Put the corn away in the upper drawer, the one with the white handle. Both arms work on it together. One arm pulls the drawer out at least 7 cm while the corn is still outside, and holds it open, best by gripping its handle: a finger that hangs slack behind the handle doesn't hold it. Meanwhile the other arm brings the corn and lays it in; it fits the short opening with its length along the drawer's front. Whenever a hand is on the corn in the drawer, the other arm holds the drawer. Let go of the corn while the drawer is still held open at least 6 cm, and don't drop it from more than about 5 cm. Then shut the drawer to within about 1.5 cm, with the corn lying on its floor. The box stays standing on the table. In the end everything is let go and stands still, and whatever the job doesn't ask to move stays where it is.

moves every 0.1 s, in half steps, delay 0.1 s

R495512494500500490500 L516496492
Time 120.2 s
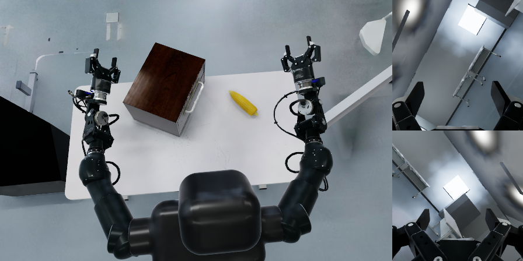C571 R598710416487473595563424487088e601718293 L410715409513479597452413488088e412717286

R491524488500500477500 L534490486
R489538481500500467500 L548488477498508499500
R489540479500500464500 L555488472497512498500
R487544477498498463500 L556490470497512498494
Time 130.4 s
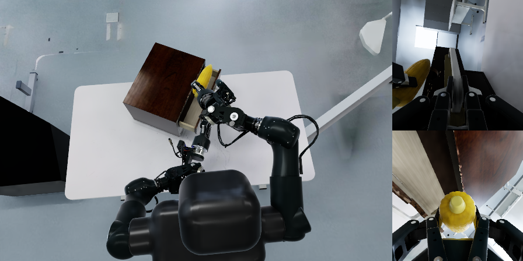C571 R502749386481565574436435541049e565686310 L514772362530513595488402517014e443749273

hold
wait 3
R496510495491500505490
R494520488481500508490
R495528486474500510490
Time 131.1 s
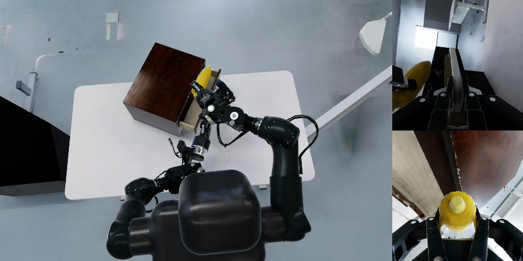C571 R501750385479567571437435543049e564686310 L514772362530513595488402517014e443749273

R494532485473500512490e493494499
R496530489476500512490e488492499
R495518494481500508490
R495516496489500504490
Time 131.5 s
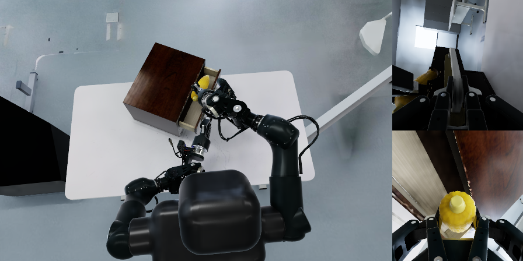C571 R500756382473577558442439555049e564686310 L514772362530513595488402517014e443749273

R496520495493500502490
R496514495496500502504
R498506499e490486497
R498504499500500500514e490484497
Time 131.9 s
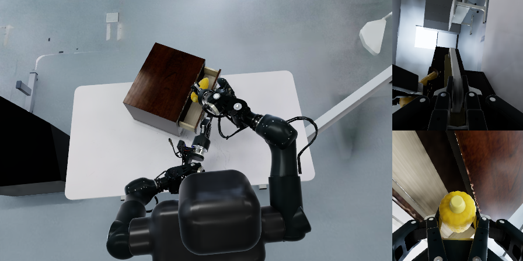C571 R500759381472579554444441558049e563687310 L514772362530513595488402517014e443749273

R498496503501498498509
R496498499500498500505
hold
hold
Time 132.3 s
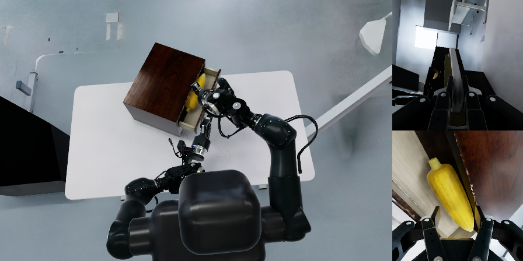C571 R500759382472579554443441557058e562685310 L514772362530513595488402517014e443749273

hold
R504482495
R507462491
R519430495502500501506
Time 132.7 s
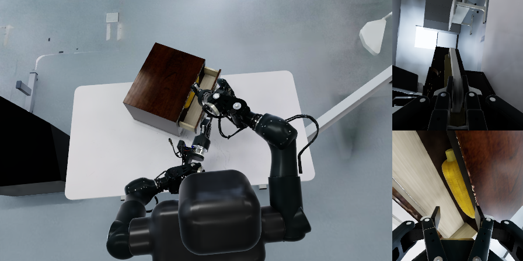C571 R500757380472580554443441558058e563683309 L514772362530513595488402517014e443749273

R528412496502500501506
R531416506502502501511e517432478
R530430510502500501507e507438478
R517454511504498498505
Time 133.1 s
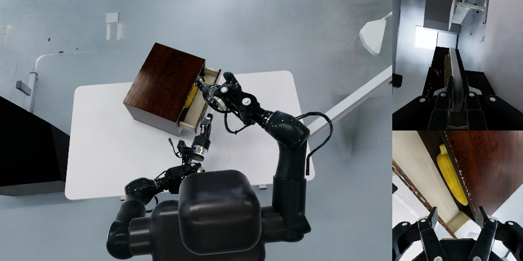C571 R505744379472580553444441558067e567674307 L514772362530513595488402517014e443749273

R505478506
hold
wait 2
L479500507
L461500515
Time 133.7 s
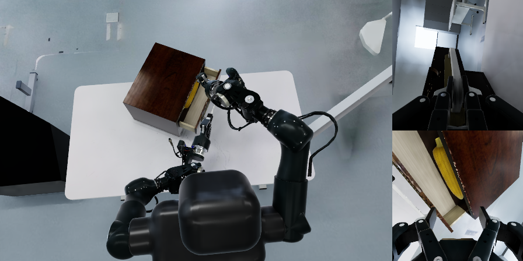C571 R507740381472579554443441557070e567670305 L514772362531513594487402517014e442749273

L435500525
L423500531
L419500533
L419500533
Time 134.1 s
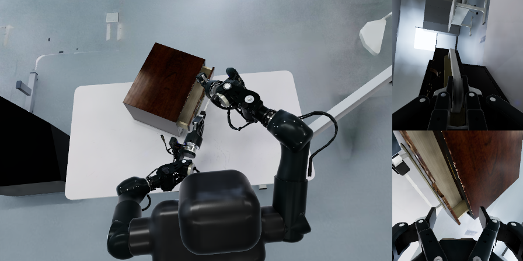C571 R506740381472579554443441557070e567670305 L505772365532513594487402518014e435747273

L434500527e466498489
L447500522e477500487
L469500511500496500505
L479500507
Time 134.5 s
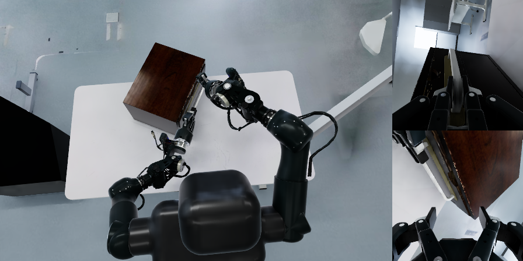C571 R506740381472579554443441557070e567670305 L496772369532513594487402518014e429746272

L488500503502498501520
L489500504502498501520
L496498489502498501526
L504492475502498501514
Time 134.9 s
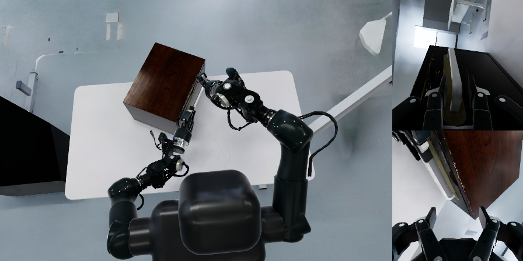C571 R506740381472579554443441557070e567670305 L495772370531513594488402518034e429746272

L516488459500500500508
L518486453
L512492469e500514477
L507490475e502514478
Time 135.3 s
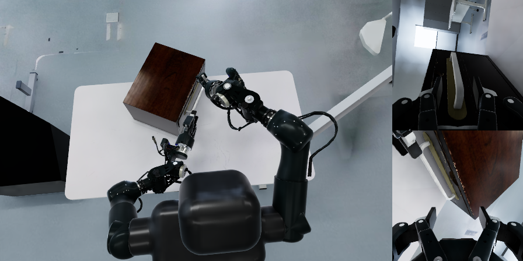C571 R506740381472579554443441557070e567670305 L498769362531513594488402517044e428748269

L507486475
L511482473
L508488481
L506480479
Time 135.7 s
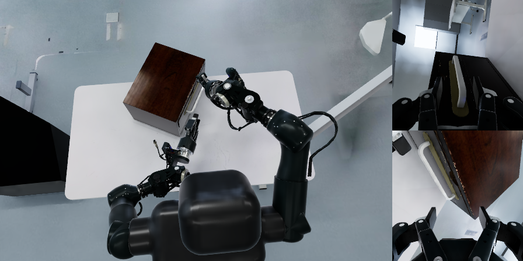C571 R506740381472579554443441557070e567670305 L500767358531513594488402518045e428750266

L508470473
L505480481e519526456
L501496493e512514479
hold
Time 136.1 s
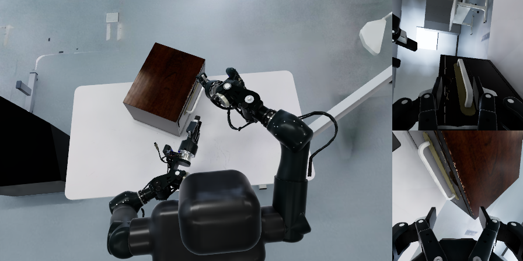C571 R506740381472579554443441557070e567670305 L501763354531513594488402517045e430753260

L497496500
hold
hold
hold
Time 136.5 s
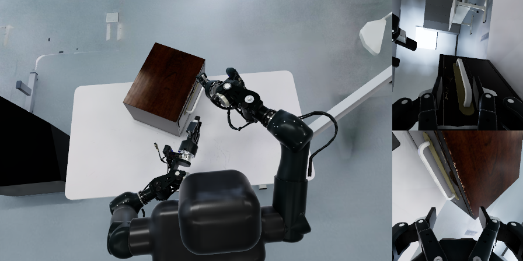C571 R506740381472579554443441557070e567670305 L501763354531513594488402518045e430753260

hold
hold
hold
hold
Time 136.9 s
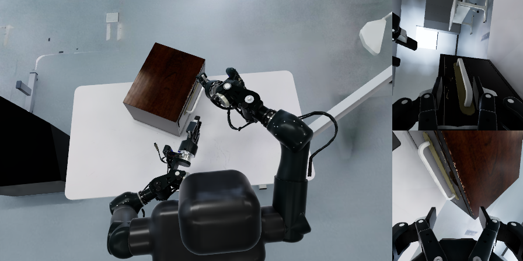C571 R506740381472579554443441557070e567670305 L501763354531513594488402517045e430753260

hold
hold
hold
hold
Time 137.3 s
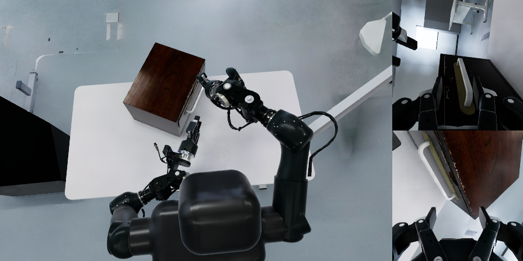C571 R506740381472579554443441557070e567670305 L501763354531513594488402517045e430753260

hold
hold
hold
hold
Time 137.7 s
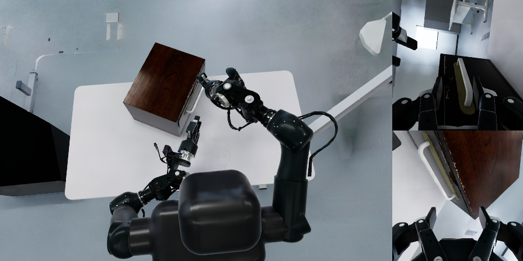C571 R506740381472579554443441557070e567670305 L501763354531513594488402517045e430753260

done
